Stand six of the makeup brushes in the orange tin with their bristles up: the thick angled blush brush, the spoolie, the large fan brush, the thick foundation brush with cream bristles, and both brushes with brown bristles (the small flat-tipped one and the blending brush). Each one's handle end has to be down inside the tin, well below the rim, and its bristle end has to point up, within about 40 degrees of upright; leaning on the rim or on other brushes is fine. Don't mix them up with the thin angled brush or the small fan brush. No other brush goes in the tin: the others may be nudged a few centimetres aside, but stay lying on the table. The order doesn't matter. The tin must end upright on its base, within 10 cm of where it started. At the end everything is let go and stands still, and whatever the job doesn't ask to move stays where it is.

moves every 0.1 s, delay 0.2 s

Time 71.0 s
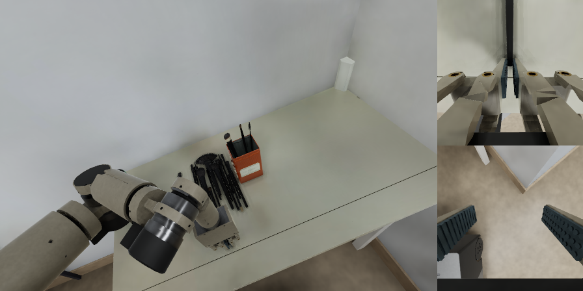C548 R614713224514595529592498462076e588622140 L472650286500600500594500533007e413584305 E525553

L505500487
L505500486
L504500486
L504501487
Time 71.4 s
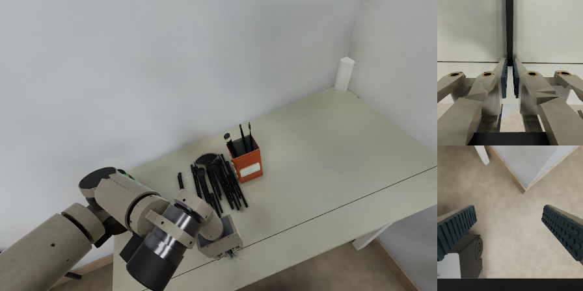C548 R614713223514595529592498462076e588622140 L473650281500600500594500533007e416584303 E525553

L505501487
L505500487
L502500493500500500514
L500500498500500500509
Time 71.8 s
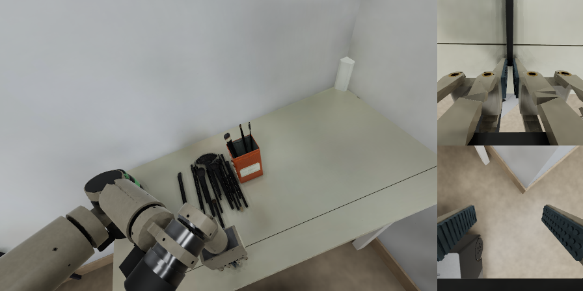C548 R614713223514595529592498462076e588622140 L475650275500600500595500533007e419585301 E525553

L500500500500500500506
hold
hold
hold
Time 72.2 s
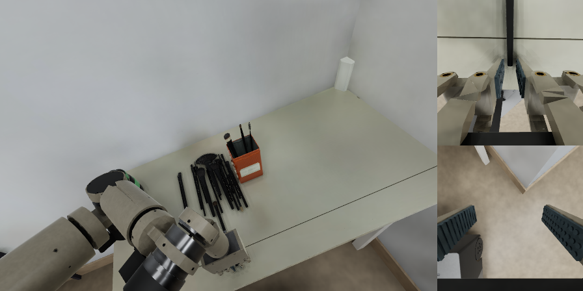C548 R614713223514595529592498462076e588622140 L476650274500600500595500533015e420585301 E525553

L498500505
L496500511
L495500514
L495500514
L495501513
L495501513
